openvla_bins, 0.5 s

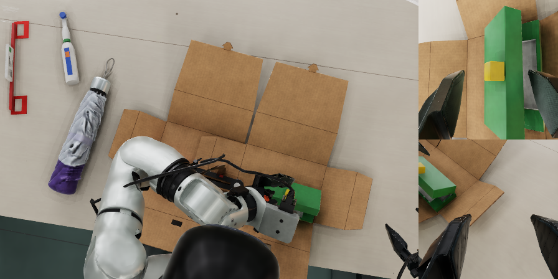R 321 135 785, -36 -58 73, 90 -43 9, 56. L 136 101 861, 73 -9 68, -23 90 36, 60. Camera 922, 0 -22 -98

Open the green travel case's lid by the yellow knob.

128 128 128 128 128 128 175 135 102 123 94 119 132 187
